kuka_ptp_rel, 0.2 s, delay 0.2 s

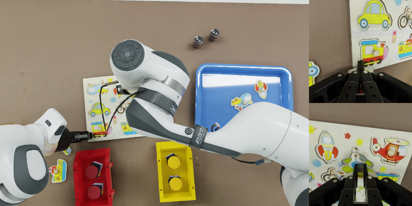R joints -4 70 76 -70 -66 95 51, 579 37 42, -2 0 -100, 21 -98 0, 12. L joints -29 -3 3 -148 -52 151 18, 429 207 19, 7 -45 -89, 9 -89 45, 1. Camera 423 -11 867, 14 0 -99, 0 -100 1

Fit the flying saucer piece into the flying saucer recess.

R: PTP_REL {A1 -0.03, A2 0.11, A3 -0.50, A4 -0.32, A5 0.05, A6 0.55, A7 0.05}
R: GRIP(0.3)
